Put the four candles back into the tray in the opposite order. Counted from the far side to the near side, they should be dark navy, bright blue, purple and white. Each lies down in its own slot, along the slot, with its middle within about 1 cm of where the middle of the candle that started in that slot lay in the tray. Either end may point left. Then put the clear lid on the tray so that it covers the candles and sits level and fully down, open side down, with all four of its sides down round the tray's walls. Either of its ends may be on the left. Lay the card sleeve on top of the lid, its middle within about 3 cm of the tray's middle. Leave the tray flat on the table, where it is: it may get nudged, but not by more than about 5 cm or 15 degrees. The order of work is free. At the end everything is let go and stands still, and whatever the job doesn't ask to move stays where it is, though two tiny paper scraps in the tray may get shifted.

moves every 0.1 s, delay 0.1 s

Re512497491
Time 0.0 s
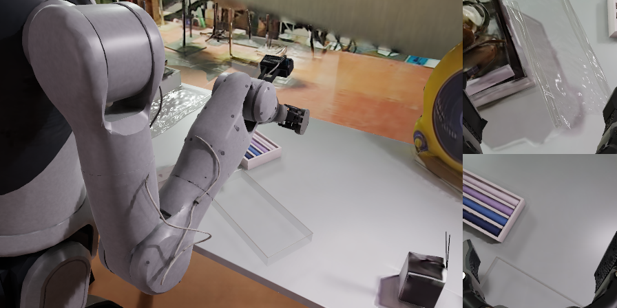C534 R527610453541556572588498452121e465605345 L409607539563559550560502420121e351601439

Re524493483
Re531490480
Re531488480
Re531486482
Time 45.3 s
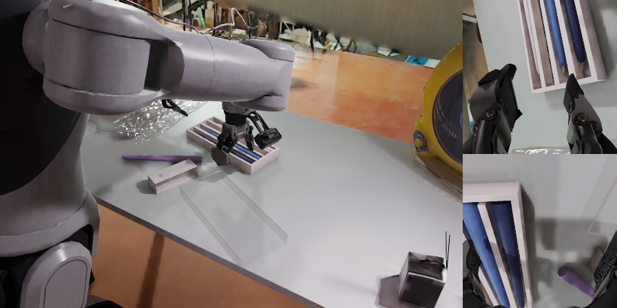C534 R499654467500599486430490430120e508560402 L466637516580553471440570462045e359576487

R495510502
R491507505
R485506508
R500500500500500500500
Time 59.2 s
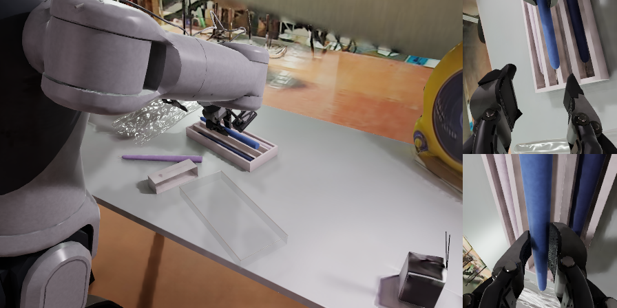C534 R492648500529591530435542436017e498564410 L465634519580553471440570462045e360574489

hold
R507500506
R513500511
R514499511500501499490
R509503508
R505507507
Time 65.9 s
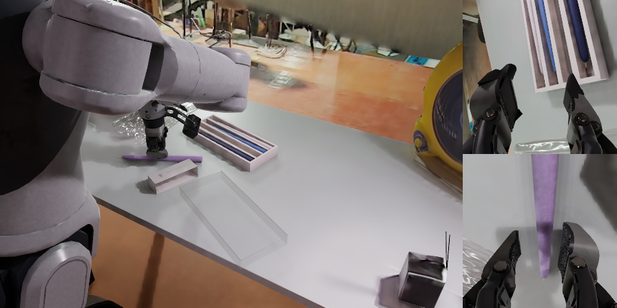C534 R443657482502598517491518402040e491568413 L465634520580553471440570462045e360574489

R498510499
R499504500500500500460
R500502500500500500460
R500501500500500500473
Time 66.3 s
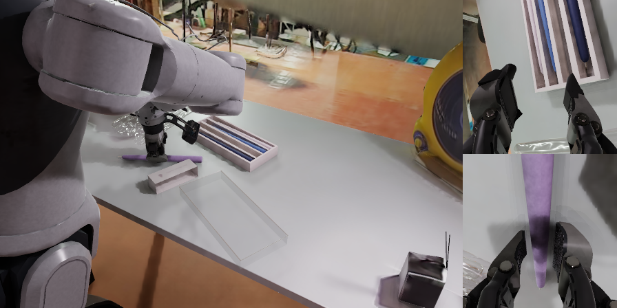C534 R442661481502599517492517402016e489569413 L465634520580553471440570462045e360574489

R500500500500500500485
R501500500500500500485
R501500500500500500485
R500488500
R500475500
R501467502
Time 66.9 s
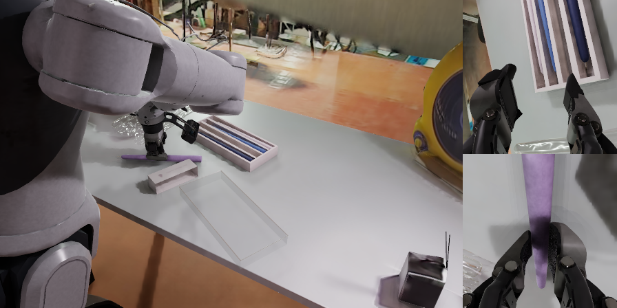C534 R442658481502599516492516402016e490568413 L465634520580553471440570462045e360574489

R502466502
R502479502
R501492502
hold
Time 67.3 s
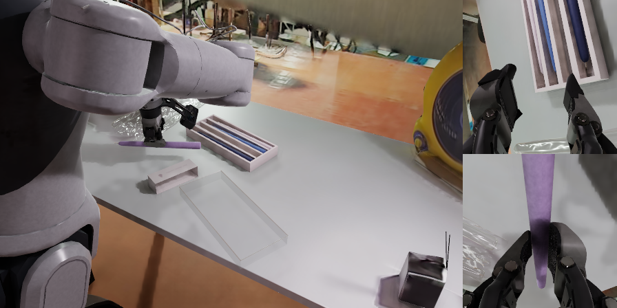C534 R442648481502598517492517402016e493564413 L465634520580553471440570462045e360574489

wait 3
R516500505502506499490
R529500511504511498490
R531500511504511498490
R531500511504511498490
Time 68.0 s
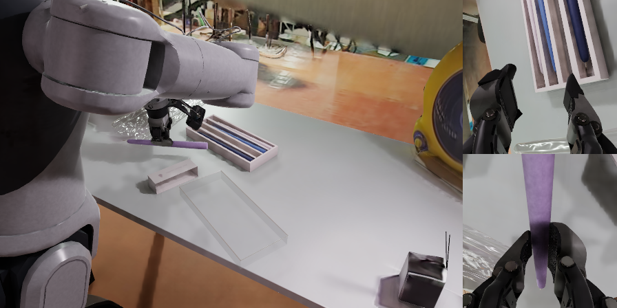C534 R448649483505598520483520404016e495564412 L465634520580553471440570462045e360574489

R534500512504513498490
R531500511504512498490
R531500511504512498490
R533500512505513498490
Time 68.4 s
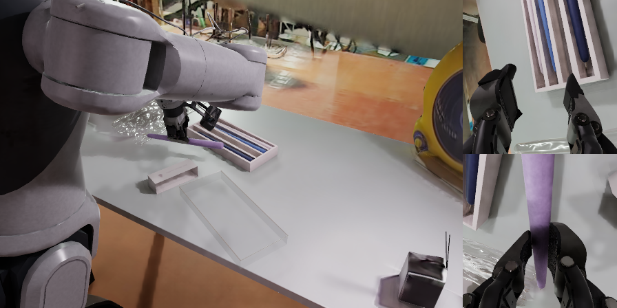C534 R462648488512596525467527410016e498565409 L465634520580553471440570462045e360574489

R530500510504511498490
R530500510504511499490
R533500512504513499490
R531500510504512498490
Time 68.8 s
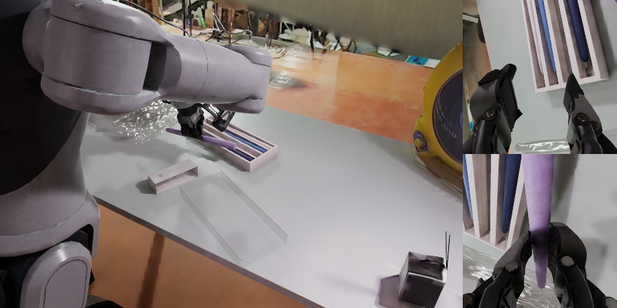C534 R475648492518594528453533418016e500565408 L465634520580553471440570462045e360574489

R530500511504511498490
R530501511504511498490
R530500511504511498490
R523503508503509499490
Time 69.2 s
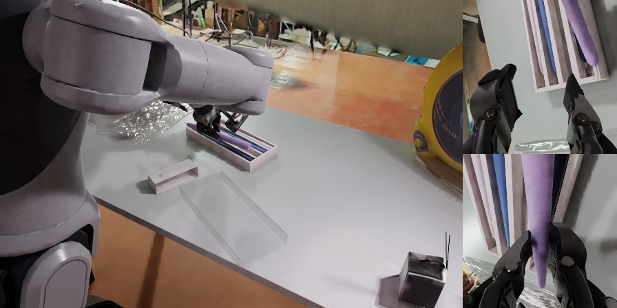C534 R485648496525592529443538427016e500565408 L465634520580553471440570462045e360574489

R517505507502507499490
R513506505502506499490
R509505505502504500490
R507504504501503500490
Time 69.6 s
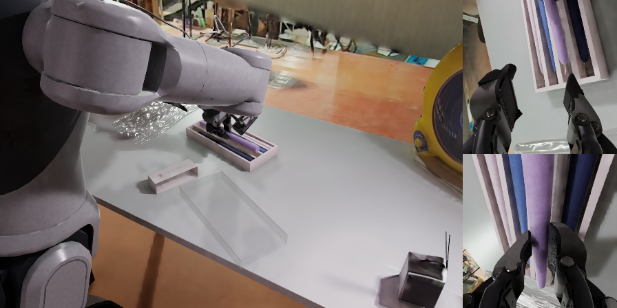C534 R493650498529591529437541434016e499566408 L465634520580553471440570462045e360574489

R503503503
R500504502
R499503501501500500514
R499501501501500500513
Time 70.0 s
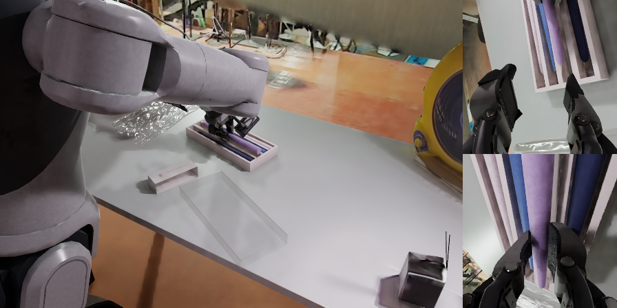C534 R494652498530591529436542436016e498566408 L465634520580553471440570462045e360574489

R499500501500500500511
hold
hold
hold
